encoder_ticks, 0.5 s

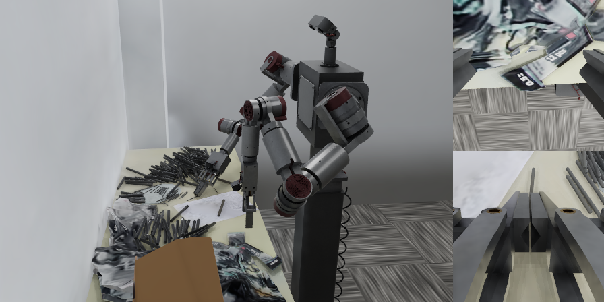R joints 122 -68 -124 -90 34 48 5, 446 -81 17, 57 57 -59, 71 -70 0, 1. L joints 35 48 -65 -114 -80 129 -68, 319 451 166, 1 -4 -100, -4 -100 3, 82. Camera 516 1714 856, -10 -93 -34, -99 11 0
3440,1273,633,1029,2437,2598,2107,1,2443,2596,1306,746,1133,3516,1275,82

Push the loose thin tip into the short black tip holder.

3454,1287,633,1019,2471,2617,2092,0,2443,2596,1306,746,1133,3516,1275,82
